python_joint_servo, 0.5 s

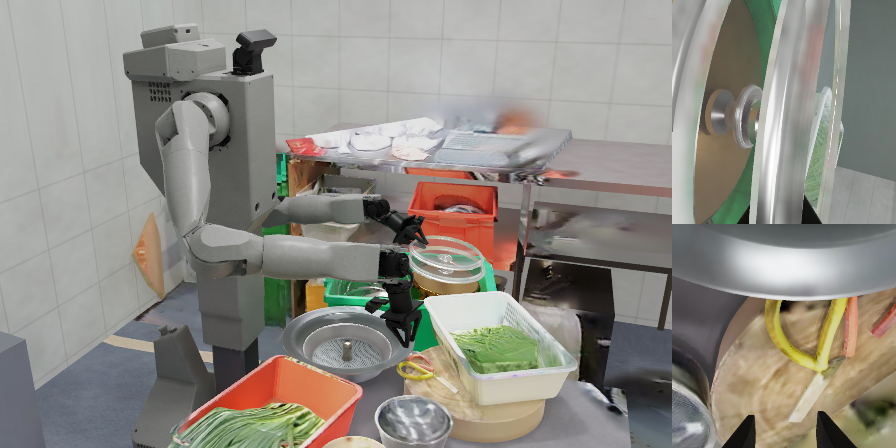R joints -41 -45 52 79 53 42 65, 669 -310 176, 20 2 -98, 34 94 9, 28. L joints -8 13 3 -106 109 20 -32, 591 237 220, 86 -35 -39, 37 -12 92, 13. Torso joints -151. Base. Camera 969 -1719 1010, -31 89 -34, 94 33 0
right.servo_j([-0.722, -0.788, 0.903, 1.376, 0.918, 0.733, 1.142])
right.gripper.move(0.028)
left.servo_j([-0.144, 0.233, 0.055, -1.857, 1.894, 0.355, -0.558])
left.gripper.move(0.013)
torso.move(-0.151)
base.move(0.000, 0.000, 0.000)

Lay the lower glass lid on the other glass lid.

left.servo_j([-0.158, 0.236, 0.051, -1.840, 1.888, 0.358, -0.540])
left.gripper.move(0.000)
